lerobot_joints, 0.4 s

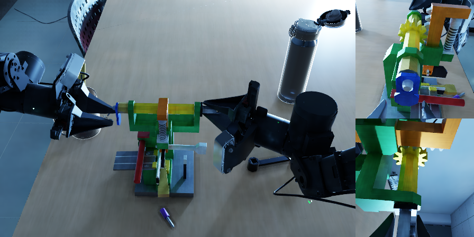R joints 11 114 59 57 -49 -90, 470 -78 168, 49 87 -1, 1 0 100, 19. L joints -4 133 114 -57 74 76, 467 115 145, 2 -97 -25, -100 -2 3, 32. Camera -58 -41 600, 75 3 -65, 5 -100 0
{"right_j1.pos": 10.6, "right_j2.pos": 113.7, "right_j3.pos": 59.1, "right_j4.pos": 56.9, "right_j5.pos": -48.9, "right_j6.pos": -89.6, "right_grip.pos": 22, "left_j1.pos": -4.0, "left_j2.pos": 133.5, "left_j3.pos": 113.8, "left_j4.pos": -57.2, "left_j5.pos": 74.2, "left_j6.pos": 75.8, "left_grip.pos": 38}

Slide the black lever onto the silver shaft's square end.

{"right_j1.pos": 6.4, "right_j2.pos": 109.8, "right_j3.pos": 53.8, "right_j4.pos": 57.1, "right_j5.pos": -53.4, "right_j6.pos": -90.1, "right_grip.pos": 22, "left_j1.pos": -1.4, "left_j2.pos": 121.7, "left_j3.pos": 101.9, "left_j4.pos": -59.5, "left_j5.pos": 69.0, "left_j6.pos": 73.5, "left_grip.pos": 37}
